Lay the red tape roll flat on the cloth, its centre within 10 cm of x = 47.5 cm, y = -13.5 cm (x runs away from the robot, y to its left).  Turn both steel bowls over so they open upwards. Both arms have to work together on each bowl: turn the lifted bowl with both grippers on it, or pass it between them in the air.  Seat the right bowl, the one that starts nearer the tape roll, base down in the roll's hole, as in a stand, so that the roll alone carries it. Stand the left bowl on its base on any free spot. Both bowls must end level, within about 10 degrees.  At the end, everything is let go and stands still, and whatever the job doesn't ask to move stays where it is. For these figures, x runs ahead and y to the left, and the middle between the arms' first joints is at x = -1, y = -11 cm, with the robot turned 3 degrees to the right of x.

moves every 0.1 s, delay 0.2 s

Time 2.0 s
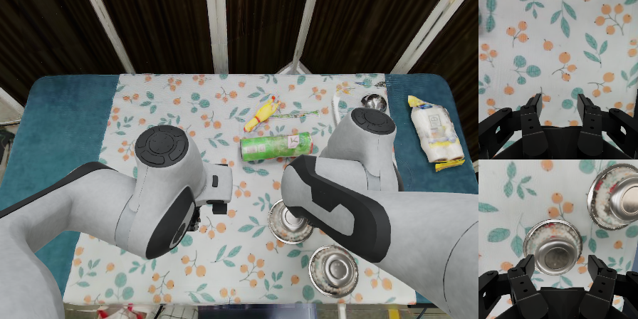C567 R542689301490598483501483401066e554549223 L474676298500600501499501400045e437546209

R500498499 L514514502
L512512504
L508507503
L506506502
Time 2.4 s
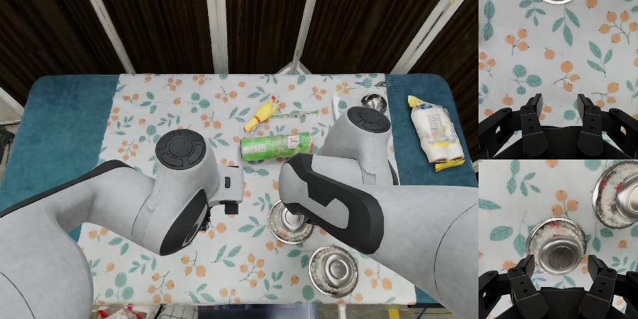C567 R541691302490598483501483401066e553550226 L480682299500600500499500400045e439547217

L506506501
L506506502
L506505503
L506506502
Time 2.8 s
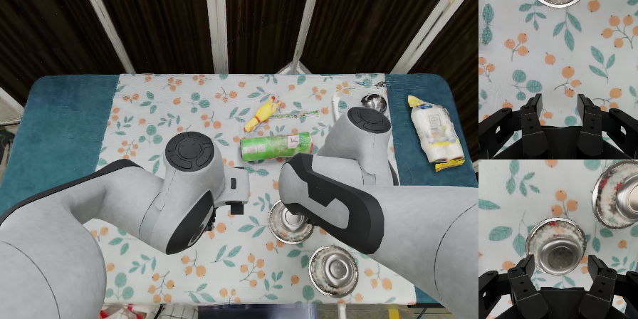C567 R541691302490598483502483401066e553550226 L482685300500600500499500400045e440547220

L504505502
L502502501
hold
hold
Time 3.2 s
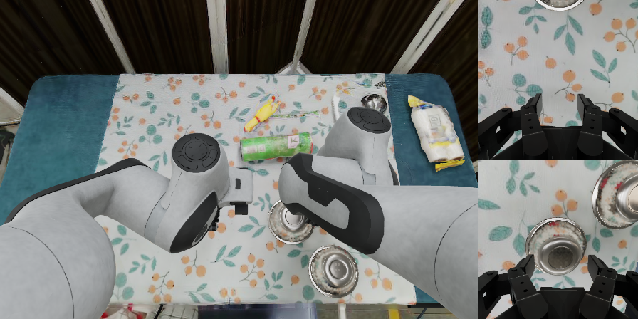C567 R541691302490598483502483401066e554550226 L484686300500600500499500400045e441548223

hold
R509509506 L512509500
R519517511 L524518501
R523520513 L529523501
R518519511 L526522502
R512518509 L524519502
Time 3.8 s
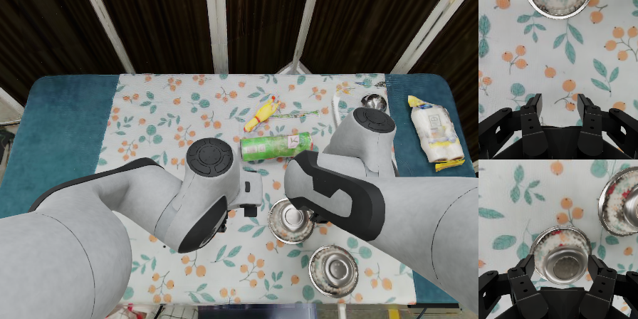C567 R546695305489598483501483401066e554552230 L490691300500600500499500400045e443550228

R511520507 L525519501
R508521504 L521519501
R502517502 L514517503
R498515500 L513515502
